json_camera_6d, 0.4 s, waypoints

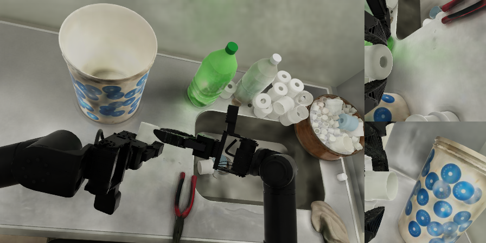R -76 25 725, -95 -28 13, 14 -1 99, 78. L -99 50 743, 20 -14 97, -94 -30 15, 56. Camera 984, 25 -39 -89
{"right": {"position": [-0.076, 0.025, 0.725], "rotation": [0.276, -0.960, -0.050, 0.141, -0.010, 0.990], "gripper": 0.078}, "left": {"position": [-0.099, 0.050, 0.743], "rotation": [-0.271, 0.944, 0.189, -0.941, -0.300, 0.153], "gripper": 0.056}}

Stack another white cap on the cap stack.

{"right": {"position": [0.014, 0.041, 0.779], "rotation": [0.414, -0.909, 0.041, 0.432, 0.236, 0.870], "gripper": 0.078}, "left": {"position": [-0.111, 0.065, 0.734], "rotation": [-0.036, 0.999, 0.021, -0.964, -0.040, 0.262], "gripper": 0.044}}
